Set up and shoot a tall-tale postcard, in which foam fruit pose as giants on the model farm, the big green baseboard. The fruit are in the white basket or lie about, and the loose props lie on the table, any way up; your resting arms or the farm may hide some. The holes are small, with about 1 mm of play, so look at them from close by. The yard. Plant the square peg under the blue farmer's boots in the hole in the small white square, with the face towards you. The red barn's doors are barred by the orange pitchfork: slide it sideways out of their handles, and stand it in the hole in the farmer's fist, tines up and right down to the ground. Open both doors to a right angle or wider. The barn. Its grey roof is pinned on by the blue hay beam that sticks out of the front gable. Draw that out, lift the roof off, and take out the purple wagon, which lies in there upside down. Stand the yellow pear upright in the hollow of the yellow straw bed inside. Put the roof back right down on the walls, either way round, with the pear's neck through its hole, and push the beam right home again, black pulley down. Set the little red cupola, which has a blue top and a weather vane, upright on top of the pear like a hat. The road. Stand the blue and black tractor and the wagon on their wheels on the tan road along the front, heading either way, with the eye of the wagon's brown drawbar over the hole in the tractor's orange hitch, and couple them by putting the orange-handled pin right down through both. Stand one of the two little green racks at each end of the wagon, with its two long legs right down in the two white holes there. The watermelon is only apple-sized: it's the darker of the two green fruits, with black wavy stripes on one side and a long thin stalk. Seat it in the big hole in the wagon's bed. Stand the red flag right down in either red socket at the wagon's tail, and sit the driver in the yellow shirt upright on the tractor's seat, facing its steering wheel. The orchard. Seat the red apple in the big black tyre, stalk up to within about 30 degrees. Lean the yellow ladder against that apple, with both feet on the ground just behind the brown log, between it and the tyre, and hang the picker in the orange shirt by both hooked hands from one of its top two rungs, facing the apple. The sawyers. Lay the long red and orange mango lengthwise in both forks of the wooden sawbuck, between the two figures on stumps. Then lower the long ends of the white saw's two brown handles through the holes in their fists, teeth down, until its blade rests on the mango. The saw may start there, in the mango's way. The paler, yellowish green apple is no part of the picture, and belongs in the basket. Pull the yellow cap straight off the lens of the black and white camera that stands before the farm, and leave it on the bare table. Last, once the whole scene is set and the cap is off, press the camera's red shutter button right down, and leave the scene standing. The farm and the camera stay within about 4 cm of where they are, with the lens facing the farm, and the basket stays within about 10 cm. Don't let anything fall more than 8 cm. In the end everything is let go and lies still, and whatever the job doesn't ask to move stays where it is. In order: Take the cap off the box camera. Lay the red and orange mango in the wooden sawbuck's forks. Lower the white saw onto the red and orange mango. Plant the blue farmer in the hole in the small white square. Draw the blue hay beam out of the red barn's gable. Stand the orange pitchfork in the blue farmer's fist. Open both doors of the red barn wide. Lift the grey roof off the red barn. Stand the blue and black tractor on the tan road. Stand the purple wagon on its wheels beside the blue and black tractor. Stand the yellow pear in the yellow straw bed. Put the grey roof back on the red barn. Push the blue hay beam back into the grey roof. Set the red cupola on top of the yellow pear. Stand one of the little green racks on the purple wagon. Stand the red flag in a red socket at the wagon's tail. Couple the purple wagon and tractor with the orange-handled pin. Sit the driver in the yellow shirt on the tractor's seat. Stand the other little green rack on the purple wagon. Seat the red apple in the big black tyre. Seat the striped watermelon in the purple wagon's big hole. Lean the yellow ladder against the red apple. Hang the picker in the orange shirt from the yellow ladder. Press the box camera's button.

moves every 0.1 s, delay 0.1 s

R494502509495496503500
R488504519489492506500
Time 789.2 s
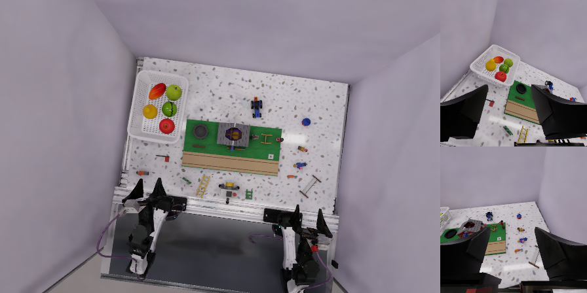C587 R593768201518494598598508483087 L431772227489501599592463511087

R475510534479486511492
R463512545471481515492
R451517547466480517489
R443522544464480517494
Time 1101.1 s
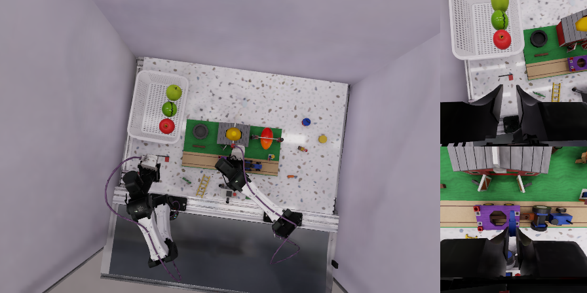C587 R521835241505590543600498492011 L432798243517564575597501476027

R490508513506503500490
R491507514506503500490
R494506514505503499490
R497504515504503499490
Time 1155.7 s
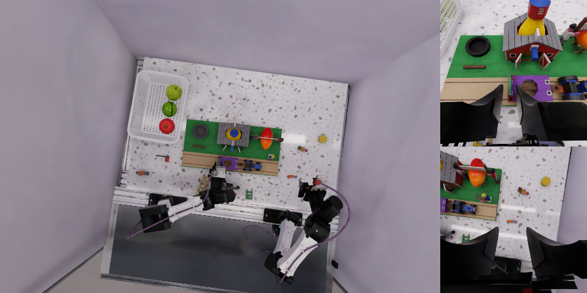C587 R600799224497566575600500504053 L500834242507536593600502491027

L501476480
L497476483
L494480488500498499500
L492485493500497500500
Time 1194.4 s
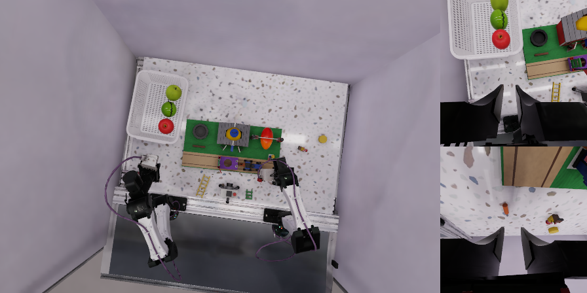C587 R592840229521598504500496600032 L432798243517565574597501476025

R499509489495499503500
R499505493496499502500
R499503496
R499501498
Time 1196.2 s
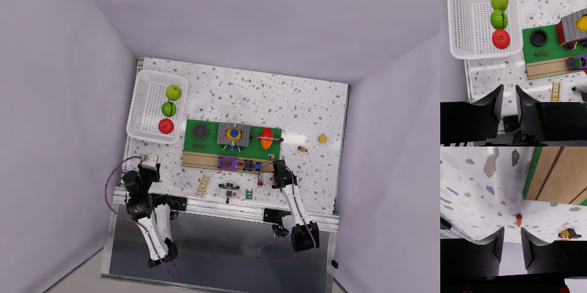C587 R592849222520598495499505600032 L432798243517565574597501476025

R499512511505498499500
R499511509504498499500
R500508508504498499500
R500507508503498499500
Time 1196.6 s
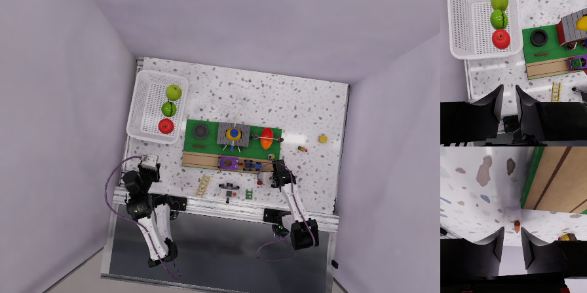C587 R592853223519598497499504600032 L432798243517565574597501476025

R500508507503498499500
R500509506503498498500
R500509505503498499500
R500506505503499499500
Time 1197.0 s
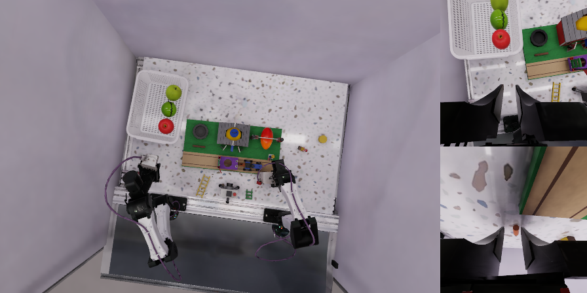C587 R592855223519598497498503600032 L432798243517565574597501476025

R500503506503499499500
R500502506503499499500
R500502506502499499500
R500502505
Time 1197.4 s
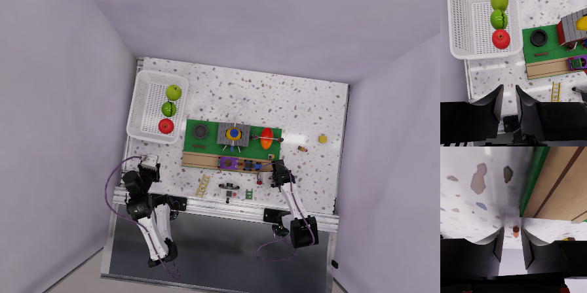C587 R592856223519598498498503600032 L432798243517565574597501476025

R499502505
R499501504
R499501503
R499501503
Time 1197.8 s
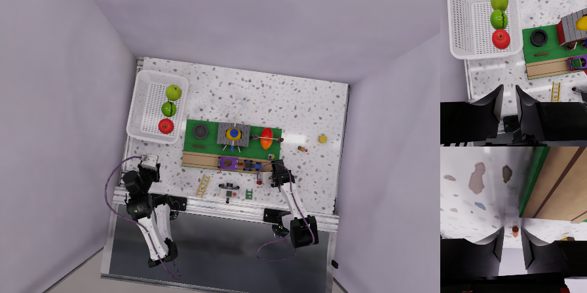C587 R593856224521598498497502600032 L432798243517565574597501476025

R499501502
R499501501
hold
hold
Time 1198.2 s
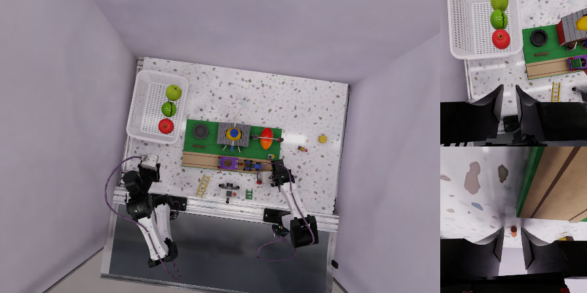C587 R593856225521598499497501600032 L432798243517565574597501476025

R499501500500500500474
R499501500500500500474
R499501498499500500482
R499501497
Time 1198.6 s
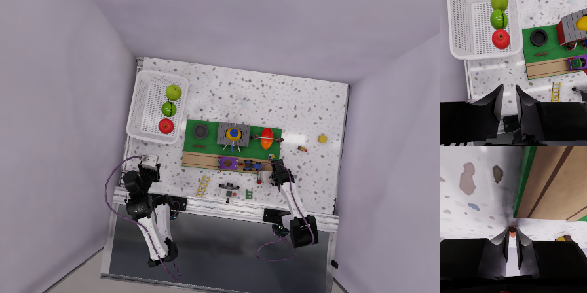C587 R593856226522598501497500600011 L432798243517565574597501476025

R499501497
R499501497
R500491497
R500481497
R501472497
R501465498
R501463503
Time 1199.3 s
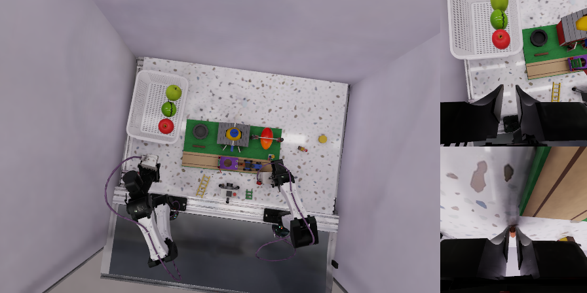C587 R592854224521598497497503600011 L432798243517565574597501476025

R502466503
R503473501
R503477501
R503481502
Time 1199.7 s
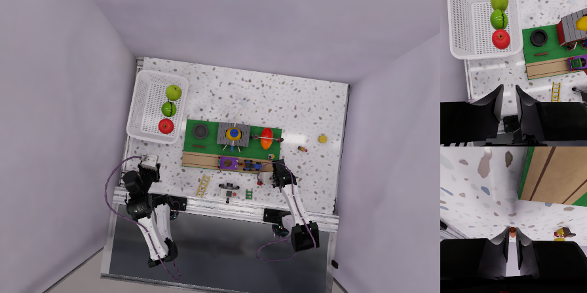C587 R592848224520598497497503600011 L432798243517565574597501476025

R503483504503501499490
R502484505504501499490
R502485506504501499490
R502485507505501499490
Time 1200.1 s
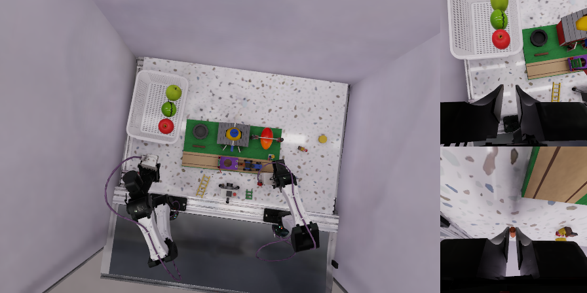C587 R592847223521598496497505600011 L432798243517565574597501476025

R502485507505500499490
R502487507505501499490
R502491503
R503497500
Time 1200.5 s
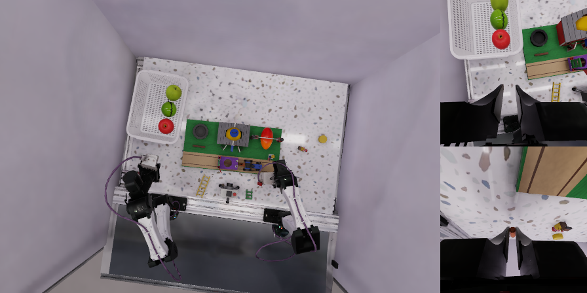C587 R592844225520598500497501600011 L432798243517565574597501476025

R503500499
R503500500
R502500501
hold
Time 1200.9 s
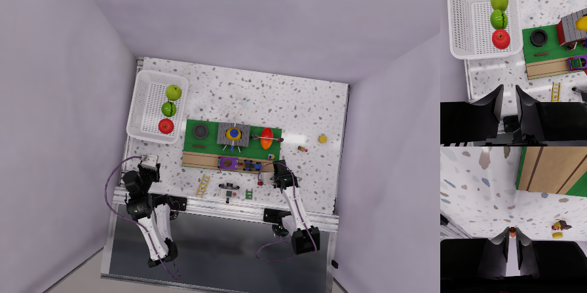C587 R592843224521598500497501600011 L432798243517565574597501476025

hold
hold
hold
R498489506503501499490
R496477512506503498490
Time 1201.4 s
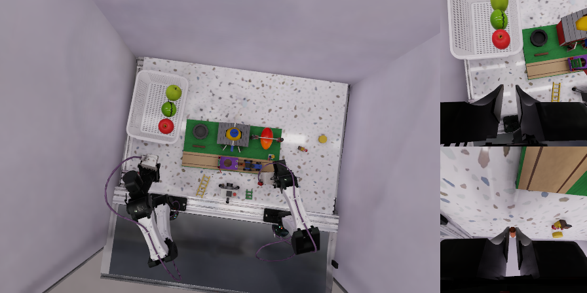C587 R593843225521598500497501600011 L432798243517565574597501476025

R493454519511506497490
R489437522515508496490
R483430522523512496490
R479431520529517497490
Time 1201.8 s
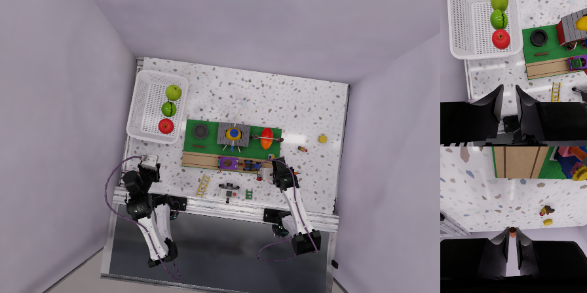C587 R590830232523597512502488599011 L432798243517565574597501476025

R475453520534521500490
R472471525538525502490
R468488528541527507490
R462494533545527513490
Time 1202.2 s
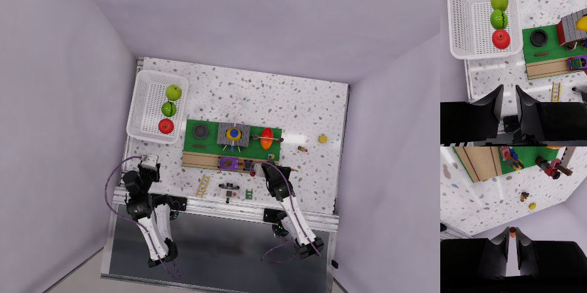C587 R581815238528589536515459590011 L432798243517565574597501476025

R457498531545527519490
R455497529546526524490
R452493525546525530490
R451492522545524533490
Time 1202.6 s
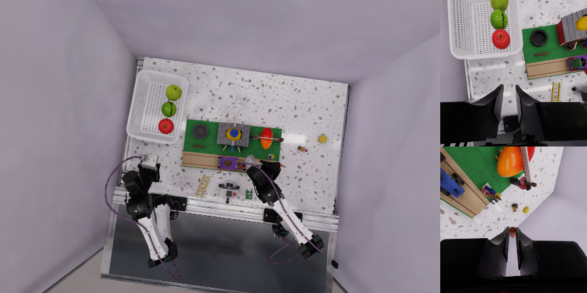C587 R568815244526575561539434564011 L432798243517565574597501476025

R451490516543522538490
R451486513543521541490
R452485508540520544490
R453483504538519547490
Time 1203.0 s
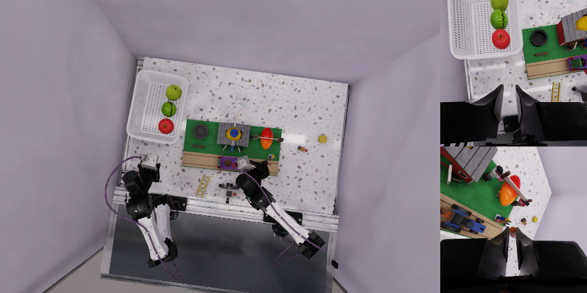C587 R553815246518557580566433532011 L432798243517565574597501476025

R454493502536518549490
R455503499534517551490
R461512497530515548490
R466516496526513546490
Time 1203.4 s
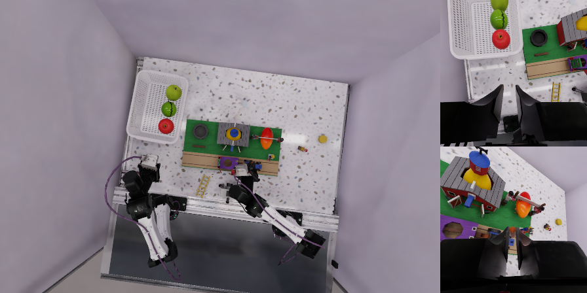C587 R540817244510538592591458507011 L432798243517565574597501476025

R475515498521511539490
R482513498517509533490
R488509500513507524490
R493510501509505517490
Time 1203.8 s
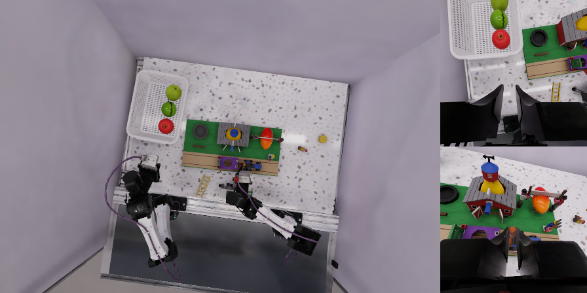C587 R533825242508526596599487495011 L432798243517565574597501476025

R496510501507504511490
R499510501505503508490
R500506500504502505490
R500503500503502504490
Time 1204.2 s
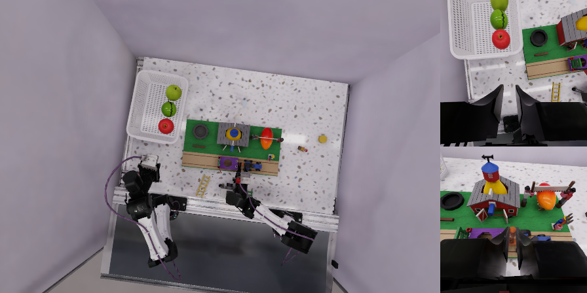C587 R531828243508523597600496492011 L432798243517565574597501476025

R501501499503502503490
R501501499503502503490
R501501499502501502490
R501502499502501502490
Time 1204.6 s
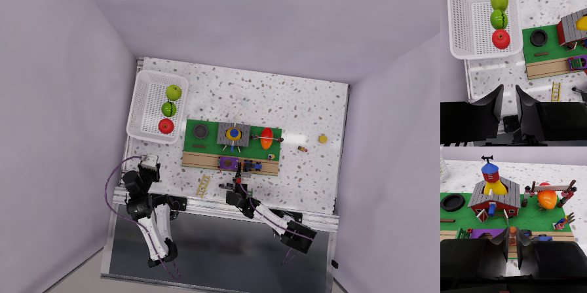C587 R531828243509522597600498492011 L432798243517565574597501476025

R501503499
R501503499
hold
hold
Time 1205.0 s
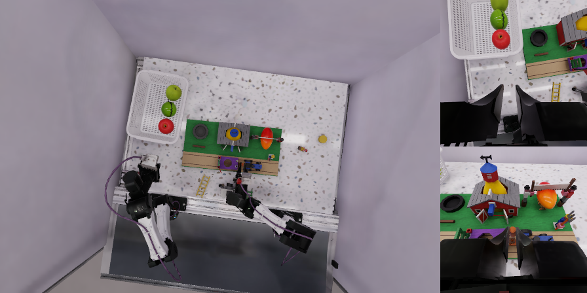C587 R531829243509521597600499491011 L432798243517565574597501476025

hold
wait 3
R500505499
R500509498
R499512498
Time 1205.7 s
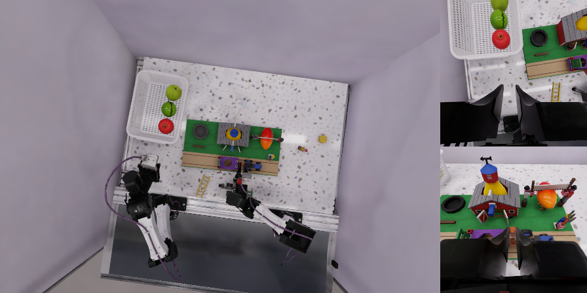C587 R531829243509520597600500491011 L432798243517565574597501476025

R499511498
R499508499
R499506500
R499505501
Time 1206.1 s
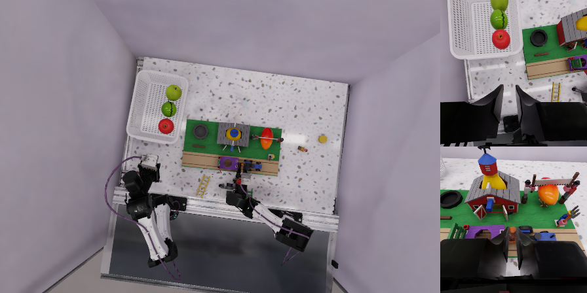C587 R531833242509521597600498491011 L432798243517565574597501476025

R499504501
R499504501
R499503501
R499503500
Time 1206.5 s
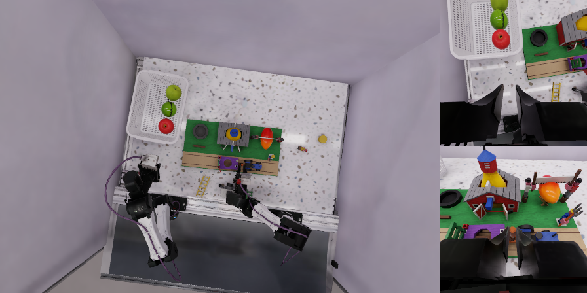C587 R531834242509521597600499491011 L432798243517565574597501476025

hold
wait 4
R500502499
R500503498501500501490
R500505498
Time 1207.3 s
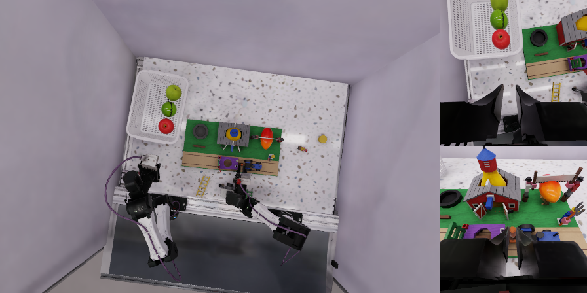C587 R531835242509521597600500491011 L432798243517565574597501476025

R500507499
R499505500
R499505501
R499505501
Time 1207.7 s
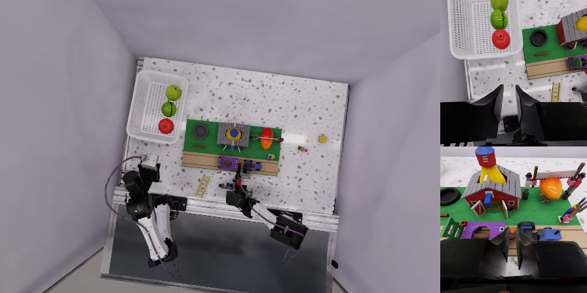C587 R531837242509520598600500491011 L432798243517565574597501476025

R499505501
R500506500
R500503500
hold
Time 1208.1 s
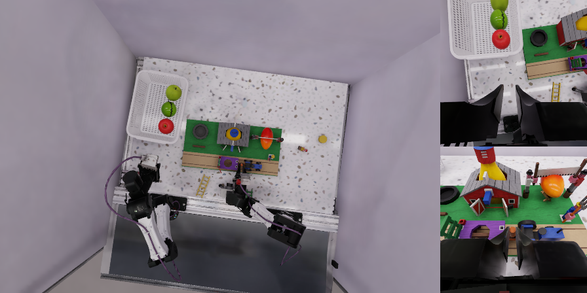C587 R531839242509520598600500491011 L432798243517565574597501476025

hold
hold
hold
hold
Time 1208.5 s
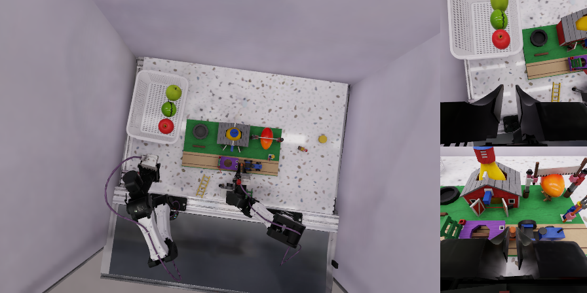C587 R531839242509520598600501491011 L432798243517565574597501476025

R500500501500500499514
R500500500500500499507
R500500500500500499506
hold
hold
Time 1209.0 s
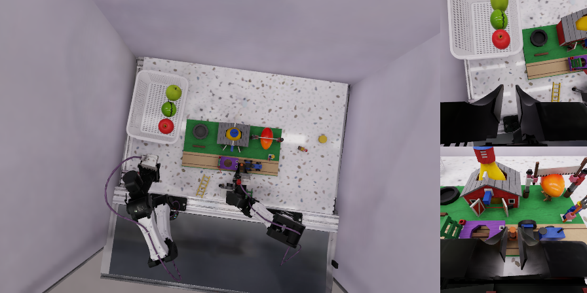C587 R531839242509520598600501491018 L432798243517565574597501476025

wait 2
R497491501500500501500
R495482502501500502500
R496474501
R496465501
R498464501501500502500
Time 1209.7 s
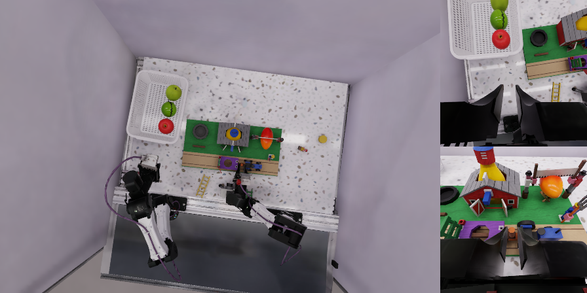C587 R531837241509520598600500491018 L432798243517565574597501476025

R500470500
R501479500
R500484500
R499487500
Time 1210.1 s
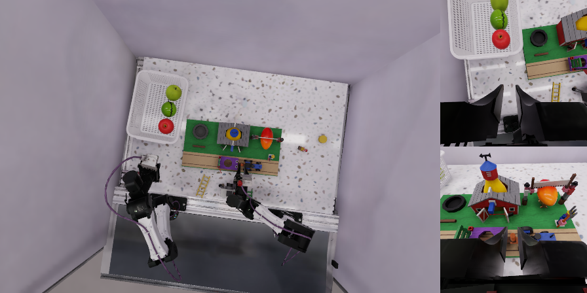C587 R531830241509519598600502491018 L432798243517565574597501476025

R498488501
R497488501
R496488502
R496488502
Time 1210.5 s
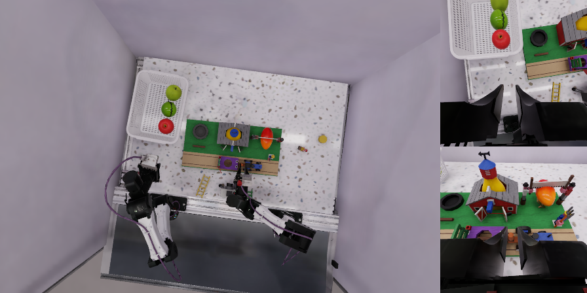C587 R532830241509520597600499491018 L432798243517565574597501476025

R496487502
R496488502
R498493501
hold
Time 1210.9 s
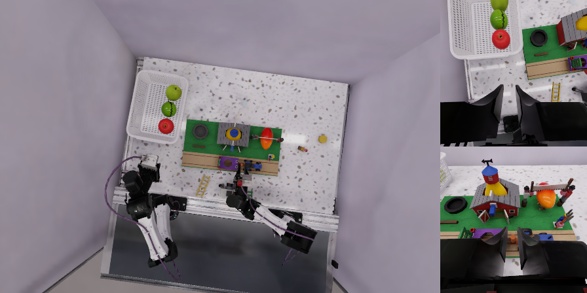C587 R531827242509519598600502491018 L432798243517565574597501476025

R500502500
R500502500
hold
hold
